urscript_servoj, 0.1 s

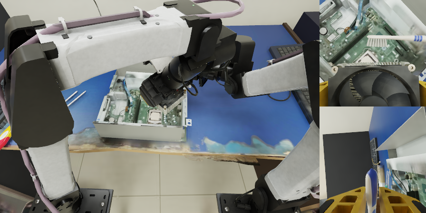R joints 11 98 44 36 -45 79, 398 -48 158, 51 83 -21, -14 -16 -98, 12. L joints -56 108 101 -84 -31 -100, 267 12 179, 42 31 -85, 68 -73 7, 82. Camera -84 1 551, 61 3 -79, 4 -100 -1
servoj([0.1950, 1.7052, 0.7674, 0.6209, -0.7940, 1.3794]) # right
rq_move(223) # right
servoj([-0.9694, 1.8871, 1.7621, -1.4748, -0.5409, -1.7518]) # left
rq_move(33) # left

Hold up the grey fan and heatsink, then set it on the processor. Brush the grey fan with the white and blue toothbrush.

servoj([0.2011, 1.7102, 0.7726, 0.6265, -0.8181, 1.3965]) # right
rq_move(255) # right
servoj([-0.9534, 1.9051, 1.7798, -1.4740, -0.5214, -1.7326]) # left
rq_move(143) # left
